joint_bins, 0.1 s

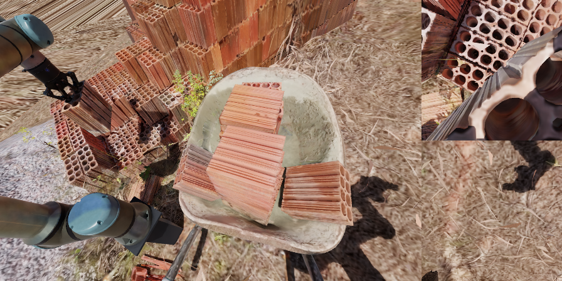R joints 45 -126 110 -96 -70 -40, 383 -558 806, 49 2 -87, -1 100 1, 88. L joints 128 -91 96 -98 -89 128, 309 910 679, 3 4 -100, 100 0 3, 32. Camera 119 46 1041, 41 42 -81, 45 -87 -22

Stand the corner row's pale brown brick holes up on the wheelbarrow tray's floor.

128 128 128 128 128 128 255 112 129 126 128 128 121 63
